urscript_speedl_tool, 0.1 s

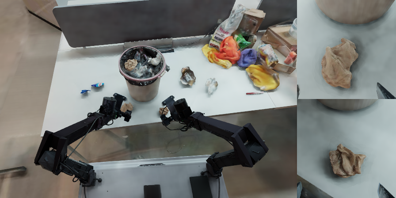R 101 886 472, -39 74 55, 81 0 58, 82. L -162 878 487, 26 74 62, 92 0 -39, 84. Camera 957, -1 84 54, 100 1 0

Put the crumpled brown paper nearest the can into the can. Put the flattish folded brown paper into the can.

speedl(in_tool([0.000, 0.000, 0.000, 0.00, 0.00, 0.00]), a=5) # right
rq_move(14) # right
speedl(in_tool([-0.009, 0.008, 0.021, 0.00, 0.00, 0.00]), a=5) # left
rq_move(8) # left
